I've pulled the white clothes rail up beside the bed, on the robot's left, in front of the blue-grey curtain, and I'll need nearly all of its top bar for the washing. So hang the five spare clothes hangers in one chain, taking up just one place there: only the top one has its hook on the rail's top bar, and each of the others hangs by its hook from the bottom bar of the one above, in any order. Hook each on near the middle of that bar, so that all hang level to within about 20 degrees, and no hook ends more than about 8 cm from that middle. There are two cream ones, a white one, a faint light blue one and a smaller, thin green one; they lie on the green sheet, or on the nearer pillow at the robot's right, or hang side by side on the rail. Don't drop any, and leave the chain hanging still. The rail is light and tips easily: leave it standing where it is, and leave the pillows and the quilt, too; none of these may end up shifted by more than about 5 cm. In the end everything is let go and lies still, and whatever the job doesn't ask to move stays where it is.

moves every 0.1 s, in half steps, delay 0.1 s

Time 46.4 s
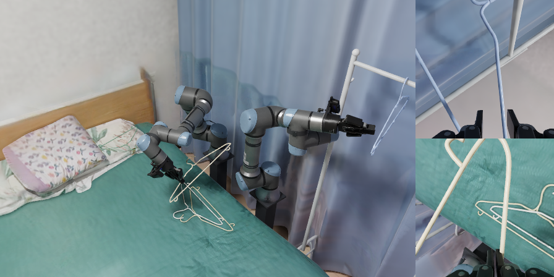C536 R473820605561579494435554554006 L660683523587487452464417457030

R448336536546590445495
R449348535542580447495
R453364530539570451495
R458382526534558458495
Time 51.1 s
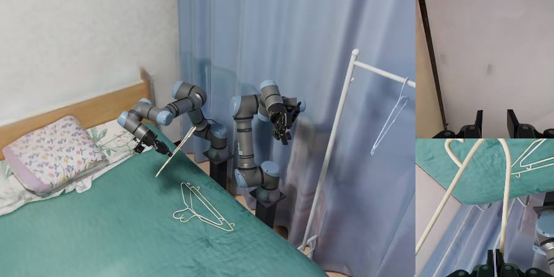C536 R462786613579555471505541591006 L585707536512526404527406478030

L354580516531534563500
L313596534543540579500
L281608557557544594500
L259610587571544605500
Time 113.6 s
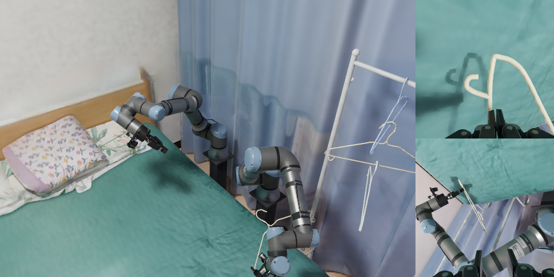C536 R453780615579555471505541591030 L579879520496580560430455556005

L508498509503502500495
L529490534511510498495
L562474574524520495495
L600452621539534494495
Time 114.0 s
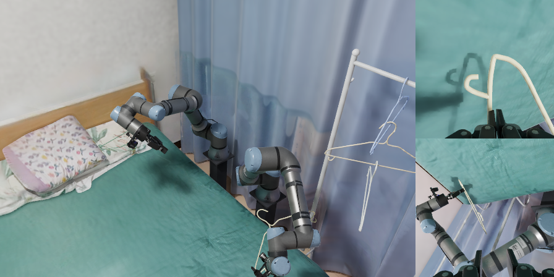C536 R453780615579555471505541591030 L580879521498579561431454556005

L635424660554548495495
L664394691570562500495
L635410654557550500495
L646388663568558506495
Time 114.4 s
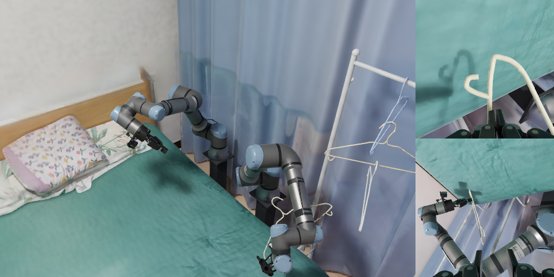C536 R453780615579555471505541591030 L595872538512565575440444558005

L656368663578564513495
L625390627563552512495
L638372630573558519495
L642362620580560527495
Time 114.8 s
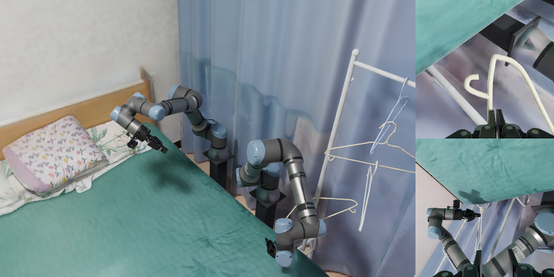C536 R453780615579555471505541591030 L612858557529542586456426551005

L650354616589562534495
L648356602591562538495
L634370584587556540495
L611396562575548536495
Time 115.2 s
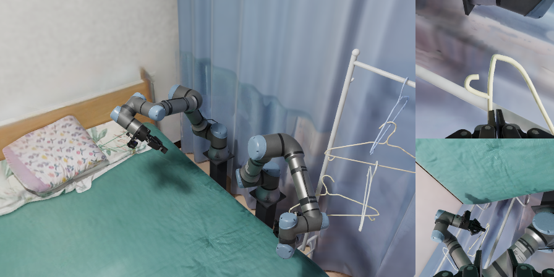C536 R453780615579555471505541591030 L630841571548517586477408531005

L581424542556536529495
L551452525536522519495
L529474514522512511495
L514486508511506506495
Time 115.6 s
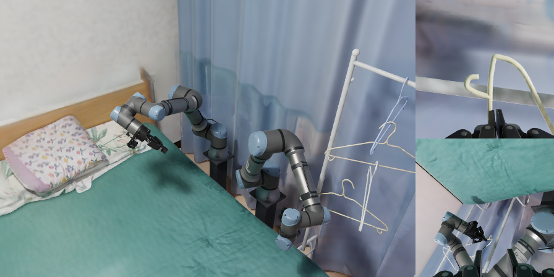C536 R453780615579555471505541591030 L641831577560502580493401508005

L506494505
L502496504
hold
hold
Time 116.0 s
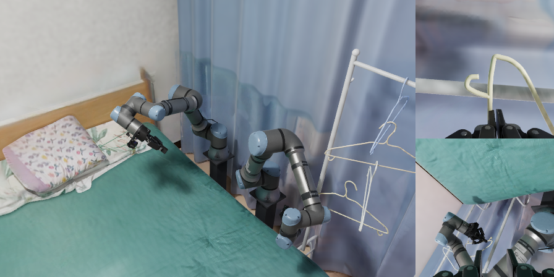C536 R453780615579555471505541591030 L642830577562500579495400504005

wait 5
L511502498
L522502497
L534500498500502500495
L541500495
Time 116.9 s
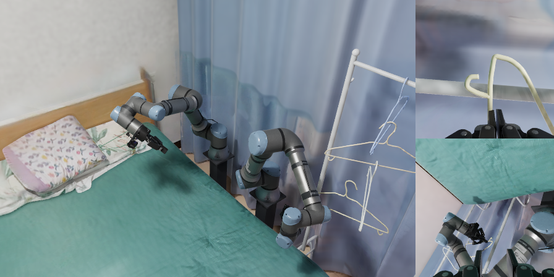C536 R453780615579555471505541591030 L643830578562500578494400504005

L545500493500504500495
L546500489
L545500483499504502495
L543502479
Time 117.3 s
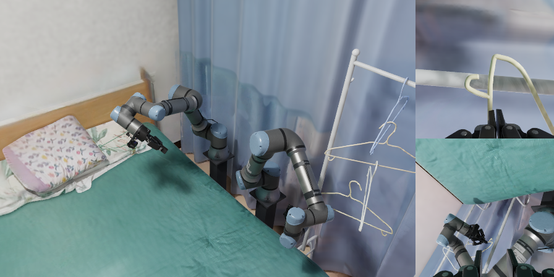C536 R453780615579555471505541591030 L648830577563500578494400505005

L541504475
L539508474
L537514473
L535518473
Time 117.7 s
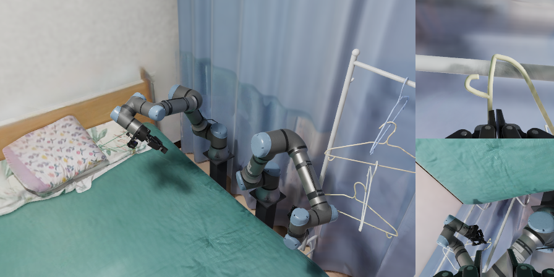C536 R453780615579555471505541591030 L653830575564501577495400505005

L531524475
L527530477
L524536481
L519540484
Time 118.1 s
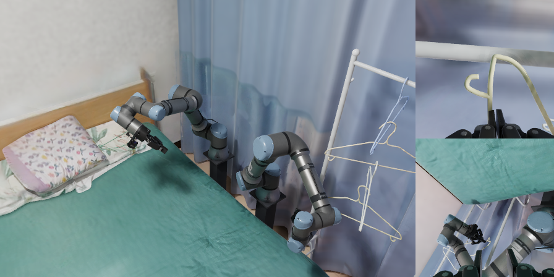C536 R453780615579555471505541591030 L656833572564501577495400505005

L517544487
L513546490
L510536493
L508534493
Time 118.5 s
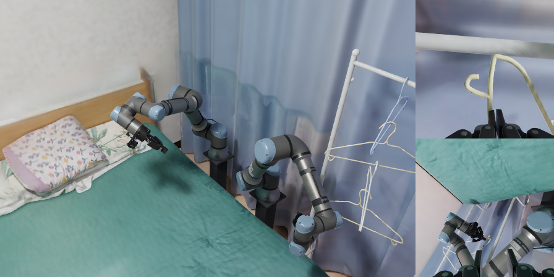C536 R453780615579555471505541591030 L658837570564501577495400505005

L506534495
L505530496
L505528496
L504526498
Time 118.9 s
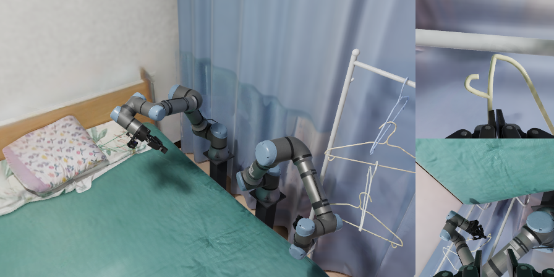C536 R453780615579555471505541591030 L659841570564501577495400506005

L504522498
L504518498
L504514498
L501510498
